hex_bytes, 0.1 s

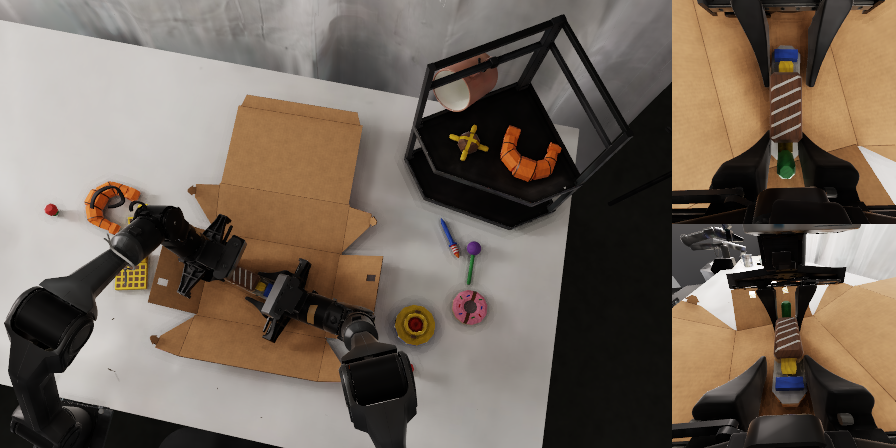R -150 1254 232, -83 41 38, 41 1 91, 48. L -220 1253 271, 33 93 -15, -43 0 -90, 34. Camera 1272, 0 96 28, 100 0 0

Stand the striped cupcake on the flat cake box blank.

83687E78E77E7EF7E3816800800800800800800FFF
